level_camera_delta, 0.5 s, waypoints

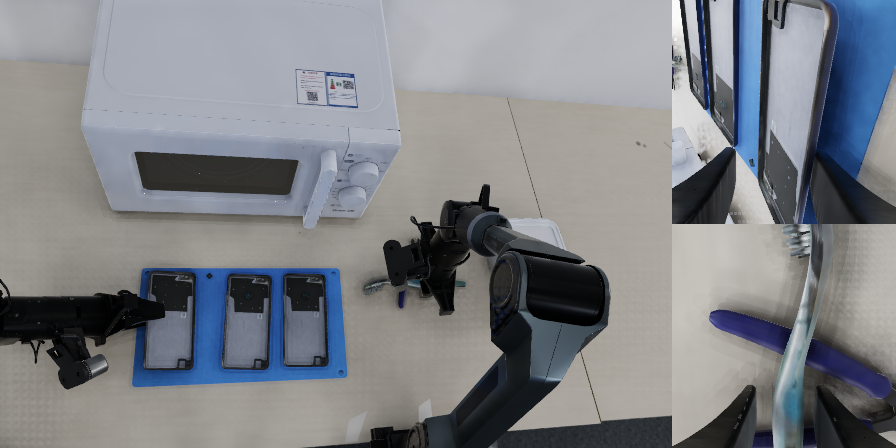R 338 850 313, 8 99 -8, -12 9 99, 31. L -116 830 223, 80 55 22, -56 83 -5, 41. Camera 867, 19 88 43, 98 -21 0

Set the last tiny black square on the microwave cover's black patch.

R493475499500499500501 L480493497500502499501
